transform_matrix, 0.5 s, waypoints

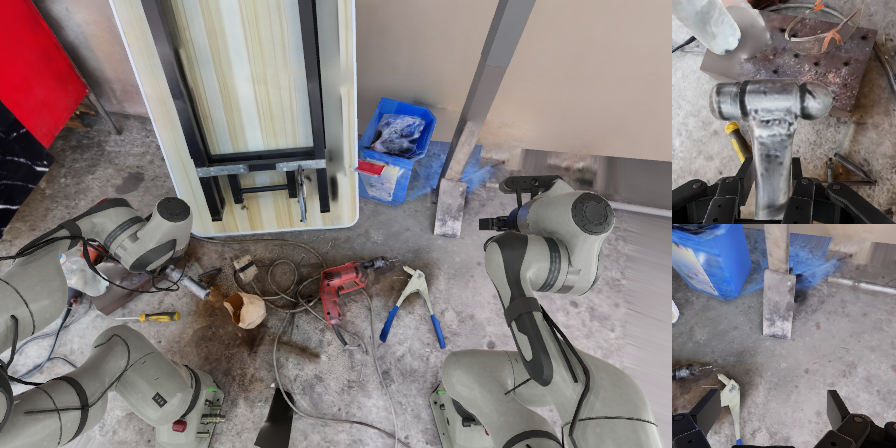R 347 -436 394, 48 0 -88, 2 -100 1, 88. L 315 460 200, 3 40 -92, 83 -52 -20, 35. Camera -159 -46 1240, 51 2 -86, 1 -100 -1
right matrix: 0.878 0.024 0.479 0.347 0.026 -1.000 0.002 -0.436 0.478 0.010 -0.878 0.394; gripper: 0.088
left matrix: 0.555 0.831 0.034 0.315 0.755 -0.521 0.399 0.460 0.350 -0.196 -0.916 0.200; gripper: 0.035

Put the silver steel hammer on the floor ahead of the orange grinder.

left matrix: 0.667 0.743 0.063 0.373 0.681 -0.642 0.352 0.519 0.302 -0.192 -0.934 0.195; gripper: 0.000
